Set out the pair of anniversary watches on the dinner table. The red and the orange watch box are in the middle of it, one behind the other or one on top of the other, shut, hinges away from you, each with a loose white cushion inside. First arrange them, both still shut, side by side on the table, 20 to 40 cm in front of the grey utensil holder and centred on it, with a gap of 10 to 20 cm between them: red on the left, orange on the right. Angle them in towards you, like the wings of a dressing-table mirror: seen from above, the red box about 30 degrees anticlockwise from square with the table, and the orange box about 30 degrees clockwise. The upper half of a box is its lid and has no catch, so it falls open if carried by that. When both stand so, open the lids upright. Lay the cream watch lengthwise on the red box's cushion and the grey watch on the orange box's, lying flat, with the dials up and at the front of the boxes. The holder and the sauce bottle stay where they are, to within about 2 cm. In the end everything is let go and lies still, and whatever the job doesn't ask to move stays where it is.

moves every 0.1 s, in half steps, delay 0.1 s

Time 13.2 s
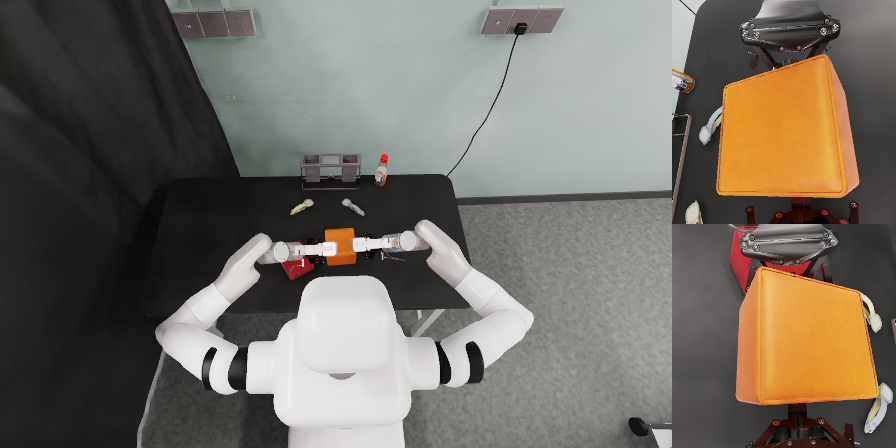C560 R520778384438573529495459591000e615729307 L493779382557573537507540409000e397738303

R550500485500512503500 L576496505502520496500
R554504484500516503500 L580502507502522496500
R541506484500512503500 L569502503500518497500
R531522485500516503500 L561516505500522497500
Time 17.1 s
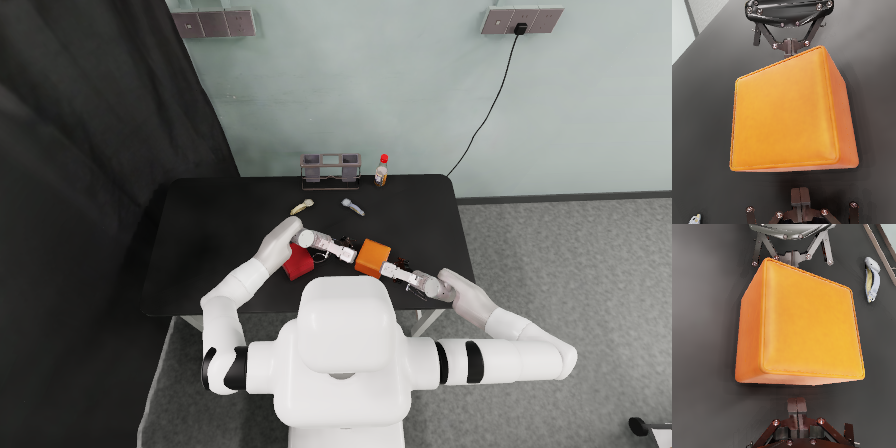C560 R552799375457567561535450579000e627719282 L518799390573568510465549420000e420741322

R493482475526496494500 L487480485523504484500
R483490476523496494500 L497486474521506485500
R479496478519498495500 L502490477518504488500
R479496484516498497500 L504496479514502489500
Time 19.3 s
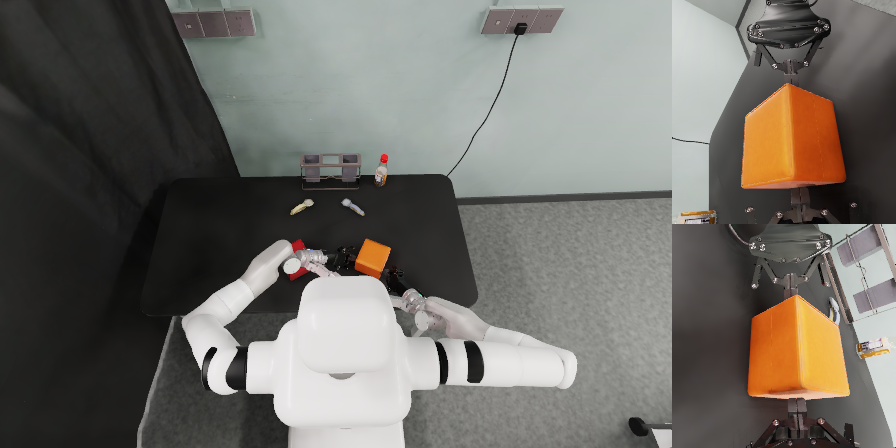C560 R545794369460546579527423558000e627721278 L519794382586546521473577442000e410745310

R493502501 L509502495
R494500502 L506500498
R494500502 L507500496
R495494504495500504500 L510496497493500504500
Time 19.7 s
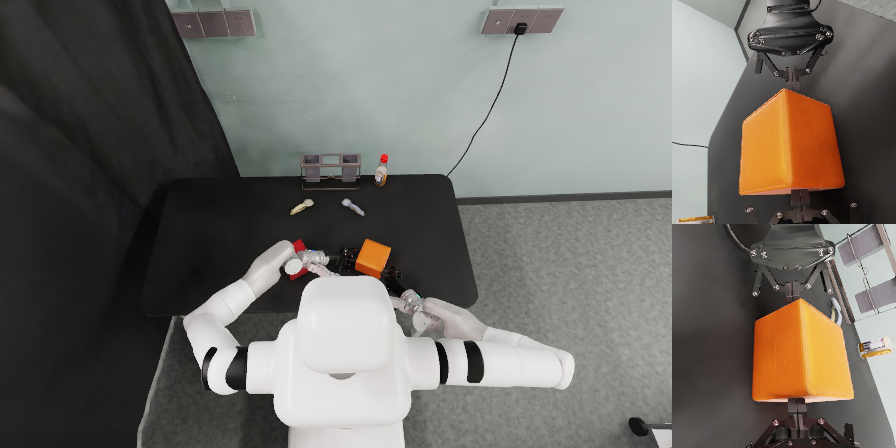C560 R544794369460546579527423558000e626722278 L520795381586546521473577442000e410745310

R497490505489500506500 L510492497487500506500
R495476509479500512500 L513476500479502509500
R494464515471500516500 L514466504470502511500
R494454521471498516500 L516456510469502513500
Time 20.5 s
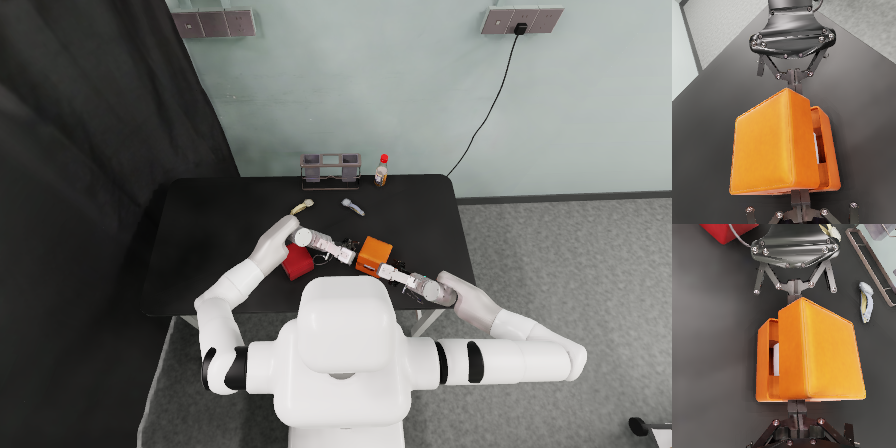C560 R545789370451566557538458582000e629714281 L521789382575566499462543418000e418740322

R498478517 L515482503
R493488504 L512492495
R493488504 L511492494
R493488504 L511492494
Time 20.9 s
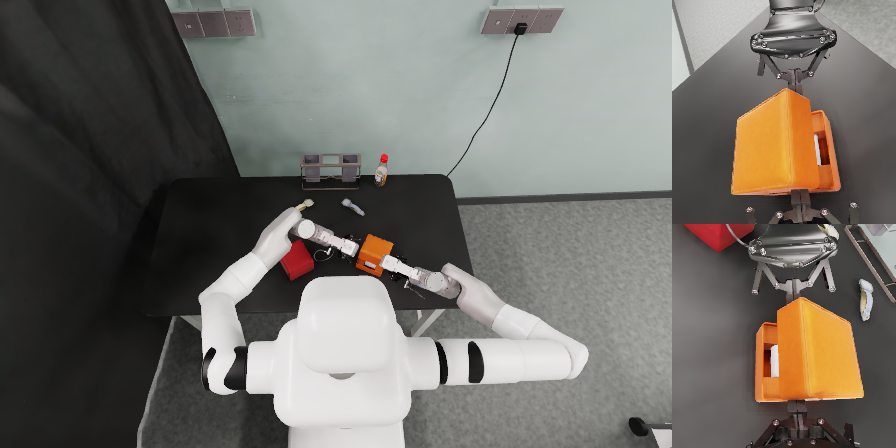C560 R546787372451567555540461583000e629713282 L522787384574567497462539416000e420738325

R491488502 L511492494
R491488502 L511492494
R490488503 L509492495
R490488503 L509492495
R490488503 L511492494
R491490502 L511494494
R493490504 L509494495
R500496497507496499500 L497502497503502495500
R511506491513496497500 L484510500509502492500
R504532483515498496500 L483536488514500491500
R495556475515500493500 L486554483515498493500
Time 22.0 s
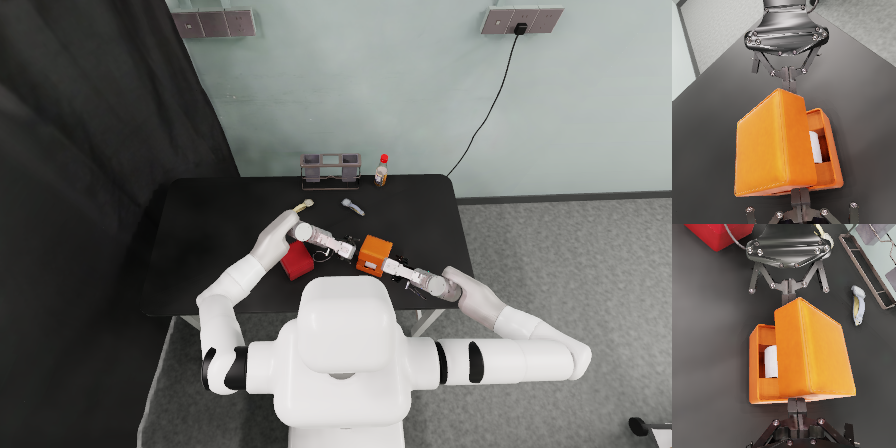C560 R547787372450563559538454580000e630712281 L521788384577564500462545419000e418739323

R479542486511500494500 L507542474512500495500
R470518501505500496500 L523516478507500496500
R481486515506500498500 L522488492505500496500
R496474514506500498500 L514478504503500497500
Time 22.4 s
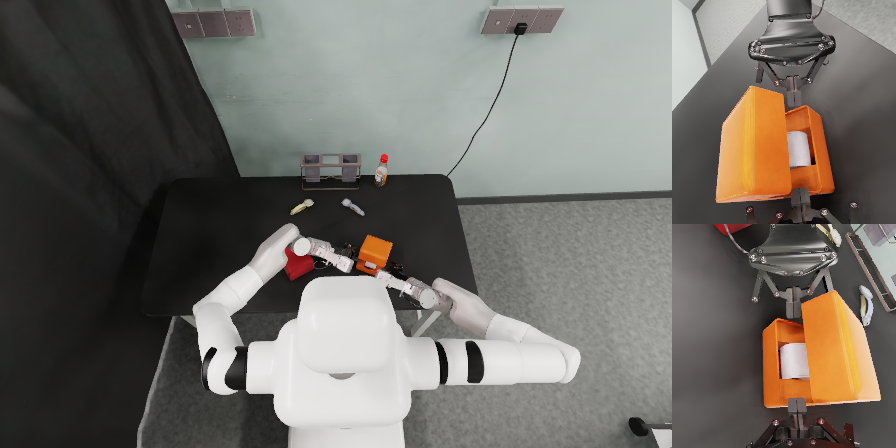C560 R543794370453561564536447577000e628718281 L522794380579561505465553423000e416742318

R503460516503500500500 L507466515
R505452522500500503500 L506456521498500501500
R509450526498500501500 L509452524
R510454528498500501500 L512454527498500501500
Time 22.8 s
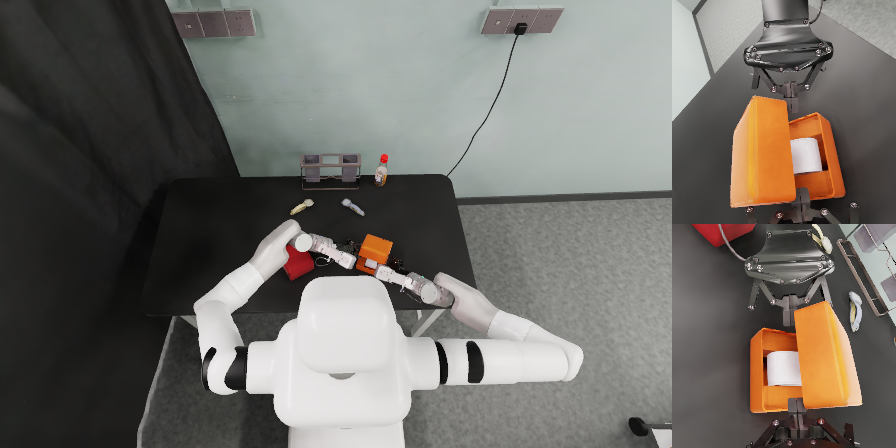C560 R544788373453561563536448577000e629716282 L524788382579561505464552423000e417741320

R511456530498498501500 L511458530496498501500
R513460531498500501500 L512460534496498501500
R516466539498500501500 L516466539497500503500
R519474542 L519472542
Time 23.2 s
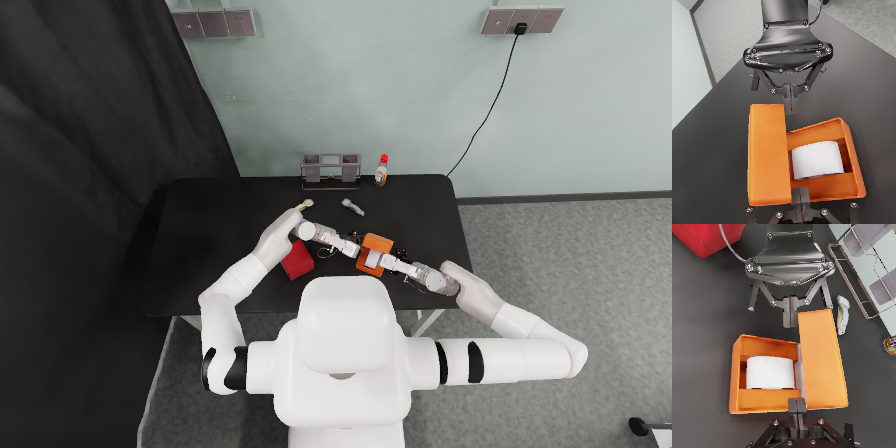C560 R546781378452563561536451579000e629713283 L526781387578563503463549421000e421738325

R513482531501502502500 L513482528
R510488525498502501500 L511488522497498500500
R510490525 L510492525
R513488531500500503500 L513490528497500500500
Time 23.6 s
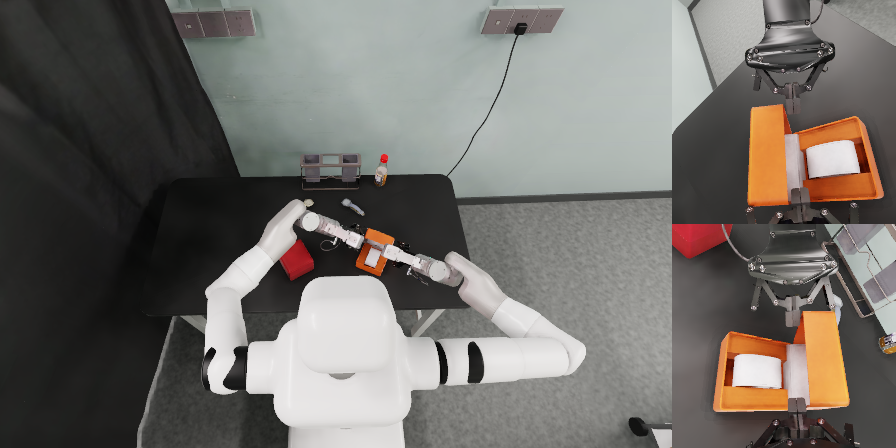C560 R548779383451563560537452580000e629714284 L528779392577563502463548420000e425736329

R508492519 L507492518
R508494516 L505494516
R505496516 L507496515498500501500
R505494519500500500500 L508496516
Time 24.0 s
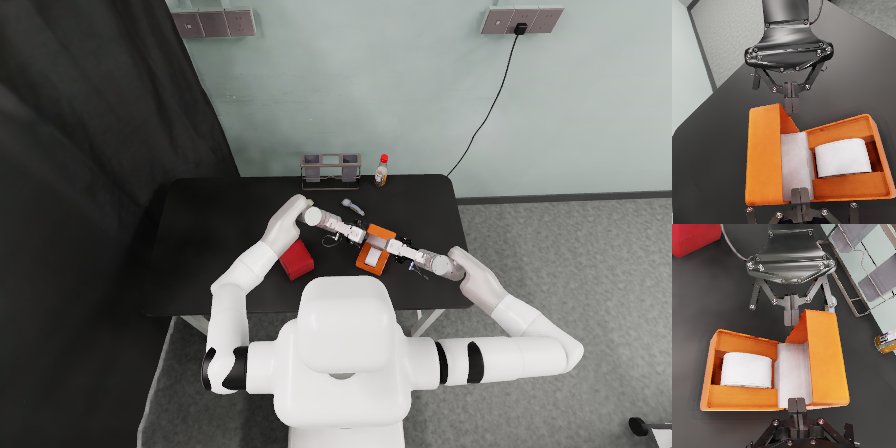C560 R550778386451563560537453580000e628715286 L530779395577564501463547420000e429734331

R507494518 L508496516
R508496519498502501500 L507498515498500501500
R505496516 L506496513
R502494509 L504496507
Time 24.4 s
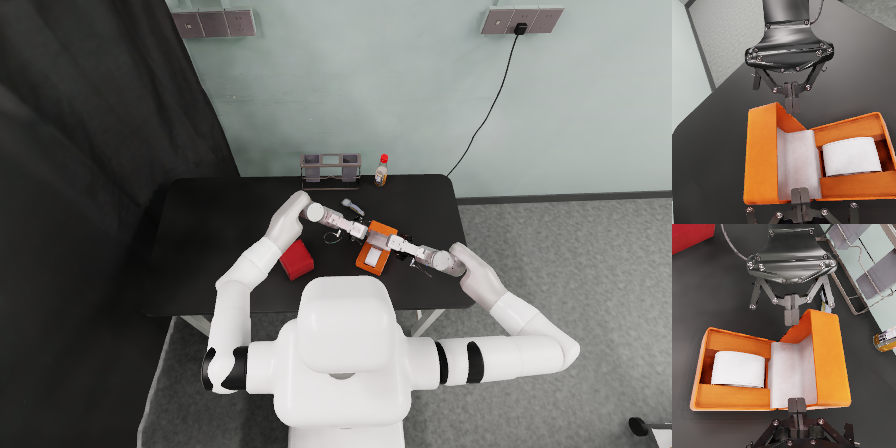C560 R551778389451564559537455581000e628717287 L531779398577564500462546419000e432733333

R501494504 L503496503
R500494503
R500494503
R500494503
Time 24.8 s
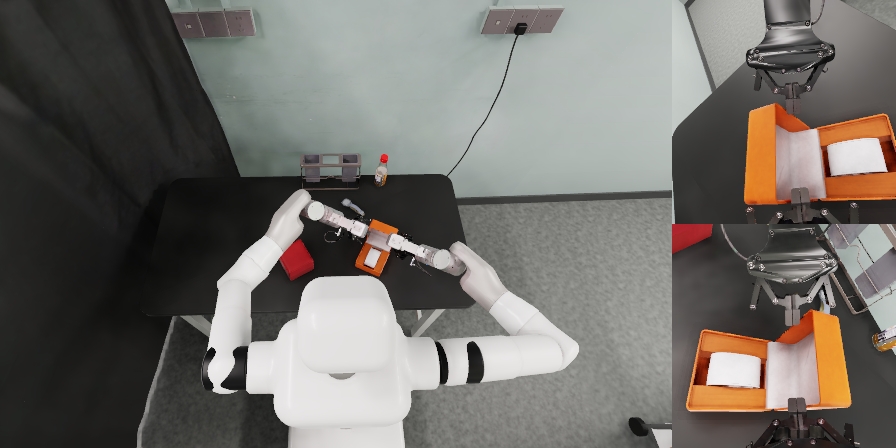C560 R551778390451564559538455581000e627717287 L531778399577564500462545419000e433732334

R501496502
hold
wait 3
R496494495503494500500 L482500491502494499500
R491488489504490499500 L465498485503490500500
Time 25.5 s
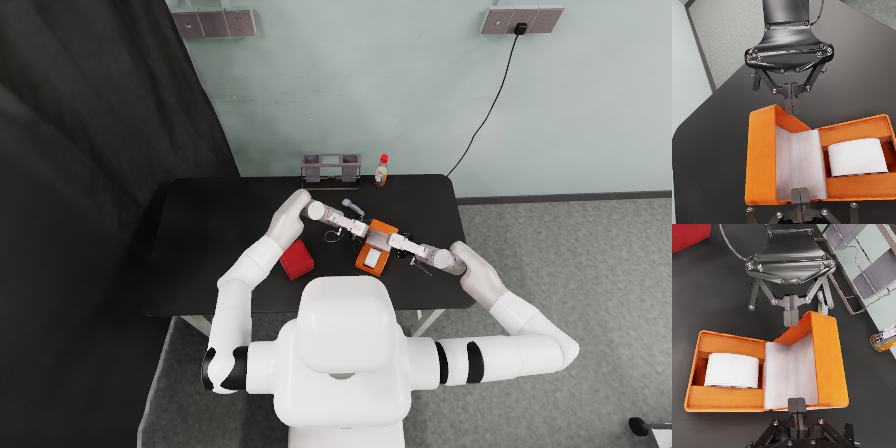C560 R551777390450563559537454581000e628717287 L531778399577564501463546419000e432732333

R487488485506486498500 L444500476506486501500
R482486484507484499500 L436496472507484499500
R486492486506486501500 L442500473506486501500
R479496486506486501500 L442500473506486501500
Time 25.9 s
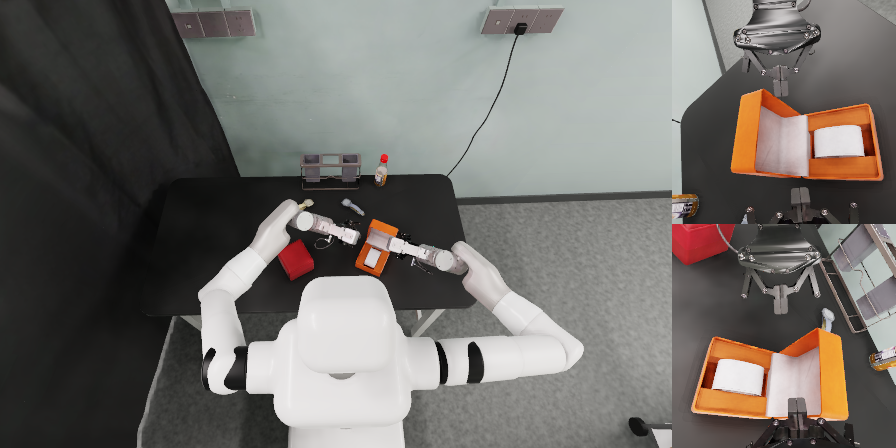C560 R548774388444560557529450582000e628715286 L521777394576564511471549418000e419736325

R473500486506484501500 L438496471507484499500
R467498485506482501500 L428498469508482501500
R481500492503490500500 L451500478506488501500
R475502495504490499500 L453500477506488501500
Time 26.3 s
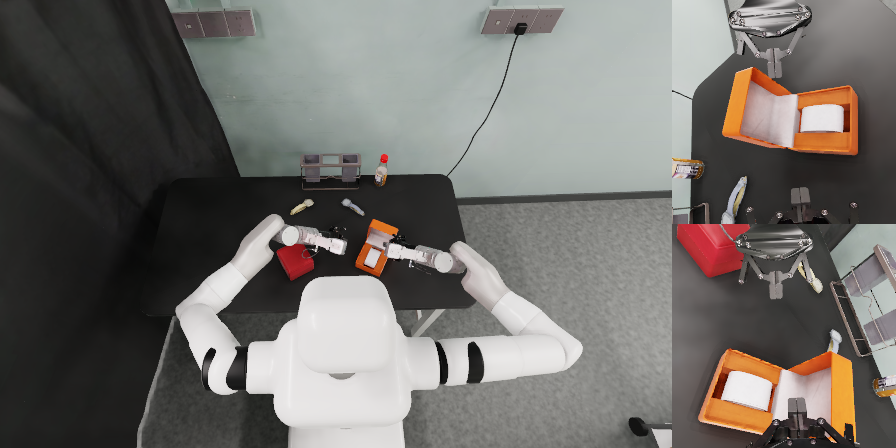C560 R543773385438558553520446582000e628716287 L509776389574563522480553418000e405737315

R465504492507484499500 L441496476507482499500
R457504491507482502500 L429498467508482501500
R473504496504490502500 L451500475504488502500
R469506497504488502500 L453502477504488502500
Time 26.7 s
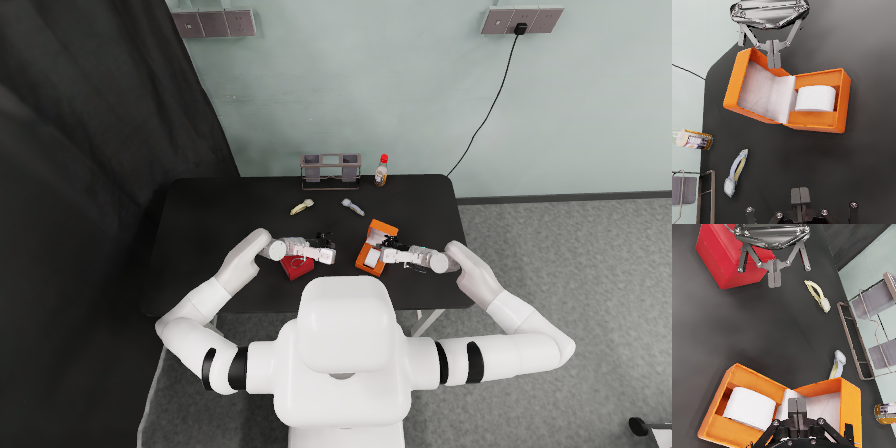C560 R536772384433555549512443581000e626719289 L498776384571562533488557418000e395736304

R458510499507484499500 L441498476508482501500
R448510496507482499500 L429502467508480501500
R465506498504488502500 L453504474503488500500
R462510500506486501500 L451506475504488502500
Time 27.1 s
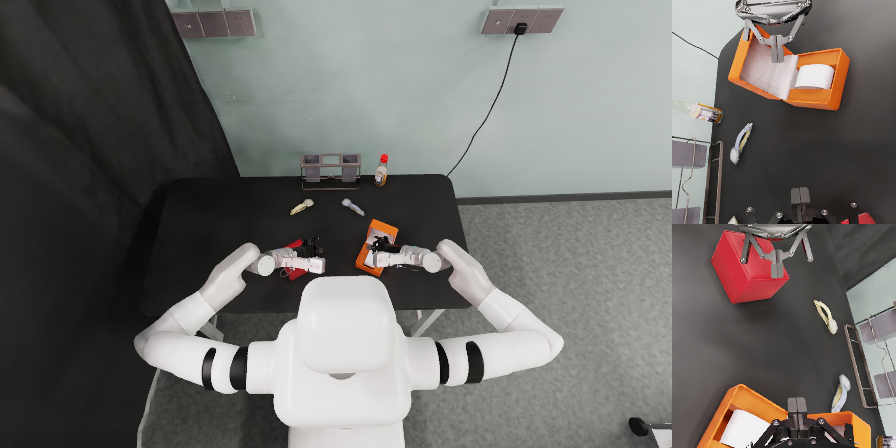C560 R528773383428553544503439579000e623725292 L487775380567560544497561421000e387731293

R449516501507482499500 L440502477508482501500
R435516496507480502500 L428508466507478502500
R458512499506486501500 L453506474504486502500
R454514501506486501500 L456510474504486502500
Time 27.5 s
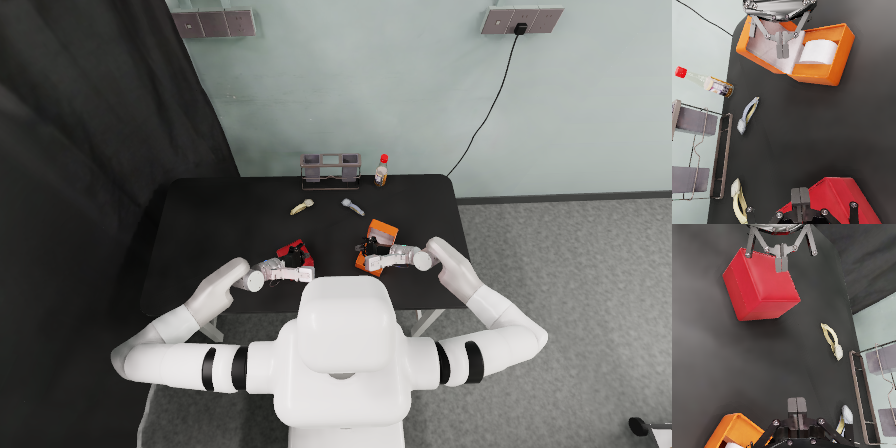C560 R518775383422551538494434575000e619731297 L476776376561558555507565424000e380723284

R440518503507482499500 L445508478508480501500
R425520500508478501500 L435516468507478502500
R452514501506486501500 L458514475504488502500
R453516502506486501500 L465518479504488502500
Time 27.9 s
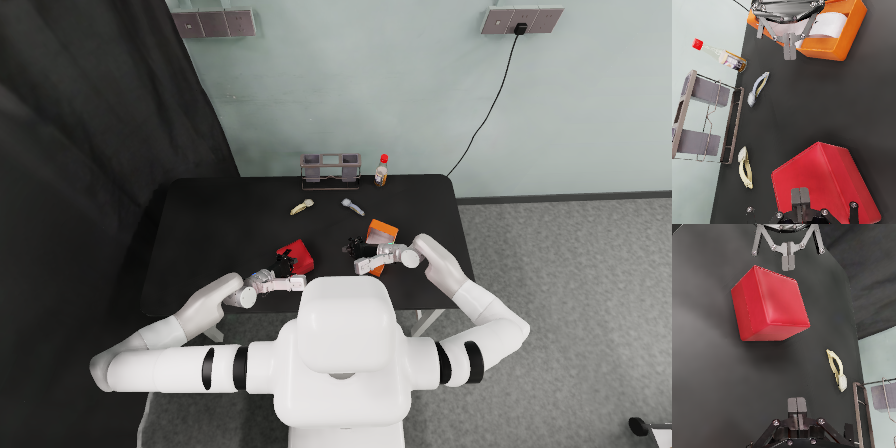C560 R506778383418548531485430570000e612736303 L466777372553554565517569430000e376714277

R440522503507480499500 L465516485508482501500
R430522500507478499500 L461526478507480502500
R453516502506486501500 L474522480503486500500
R460514502504490502500 L484522487501490502500
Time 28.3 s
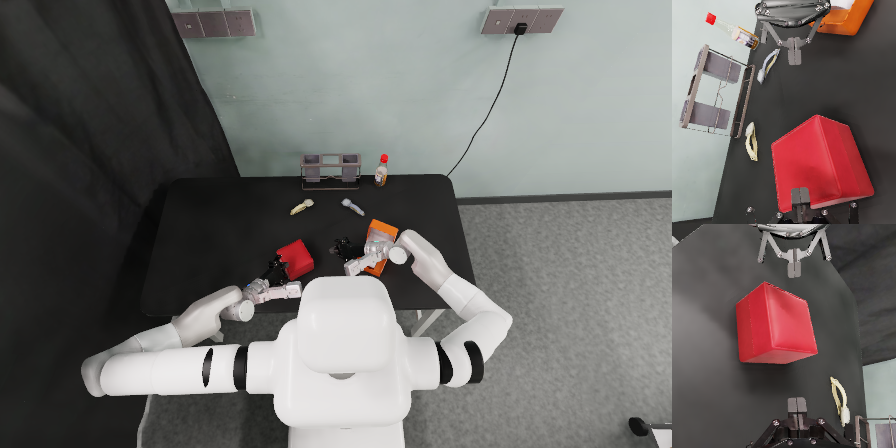C560 R495781383415547522476427564000e604740310 L459780369544550575524573436000e375711275

R463516502504490499500 L488520495504490502500
R463512499504490499500 L492520494503490500500
R472510500503492500500 L492518494503492500500
R477510501503494500500 L495514497503494500500
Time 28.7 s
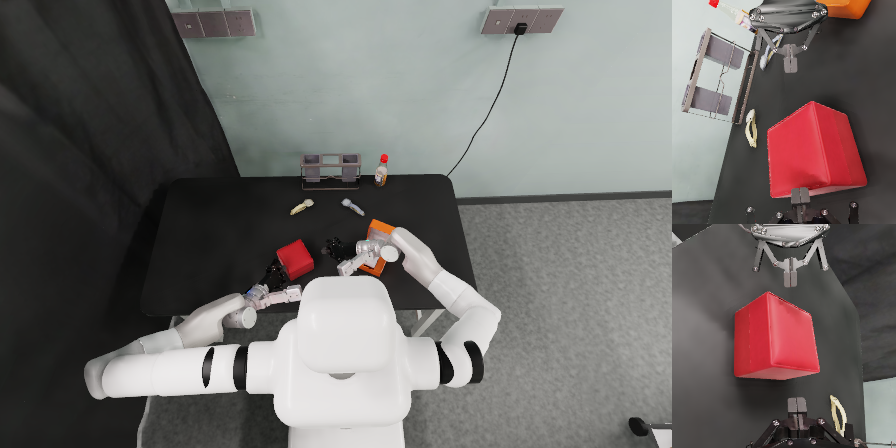C560 R488783384413546518472424559000e599742314 L456783368538548579528575440000e375713274

R480510501502494499500 L495512497501494502500
R483508498 L495508497502494499500
R484508500502496499500 L497508497
R486510499503494500500 L497510497500496500500
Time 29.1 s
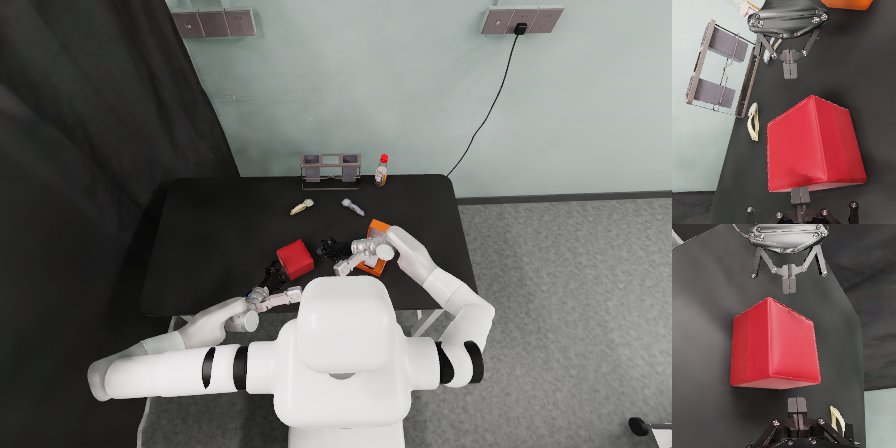C560 R485784384413546516470424558000e596743316 L455784368535547581531576443000e376715273

R484508500 L496508498503496500500
R490506500 L497506497
R494504499 L499506496
R499504498
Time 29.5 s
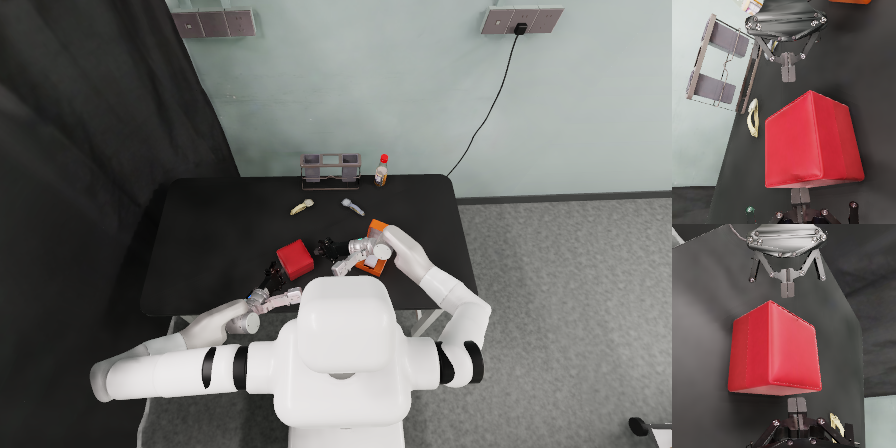C560 R483785384412545514469423556000e594743317 L454786368533546582532576444000e376716273

R499504498
R499504498
R499504498
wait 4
R500522497 L500520497
R496544493 L503540497
R493552488 L504546499
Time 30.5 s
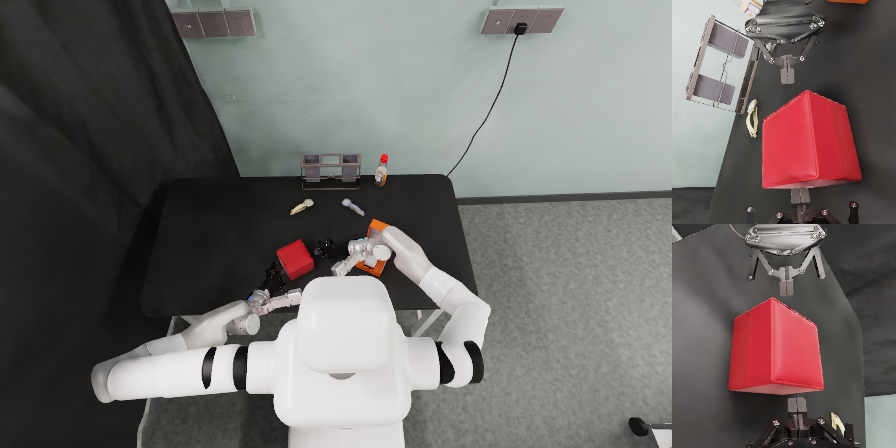C560 R482787384412545514469423555000e593744317 L454788368534546582532577445000e377718273

R491544489 L508538504
R491522492 L511520507
R488508489 L515506509
R488500492 L510498510
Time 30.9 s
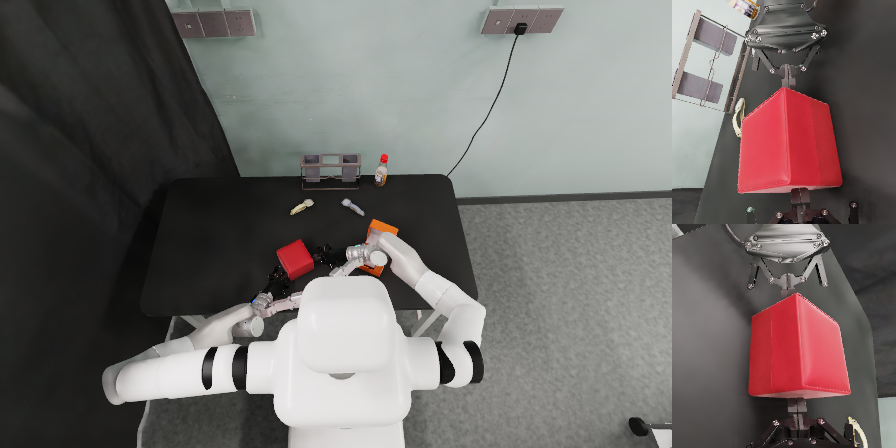C560 R481794383412546514469423556000e591746317 L456795368534546582532576444000e379724272

R490500490 L506498508
R491496492493498498500 L505494506495500497500
R488490492488496495500 L505488506489498493500
R485478494478494489500 L504474507480498488500
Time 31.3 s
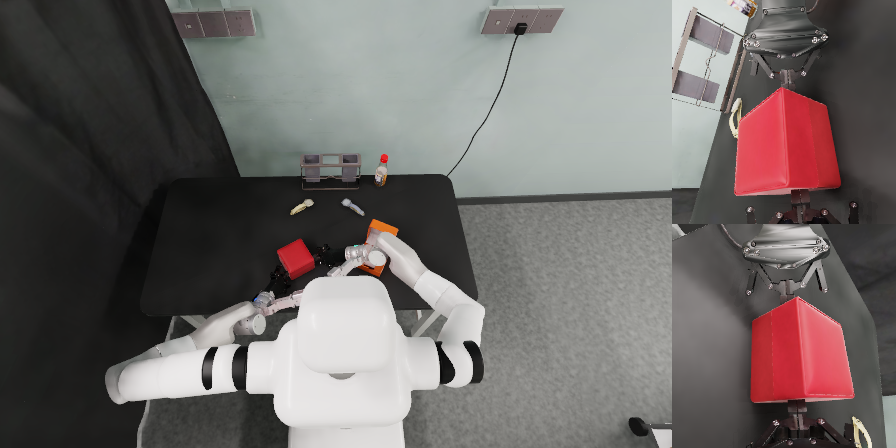C560 R480795382413548513467426559000e590745318 L457795368533549581533574442000e380724273

R484468500470494486500 L503462510472498482500
R482460507469494484500 L503454516472498479500
R480460511472496484500 L502452519474498480500
R480462511472496484500 L499454521475498482500
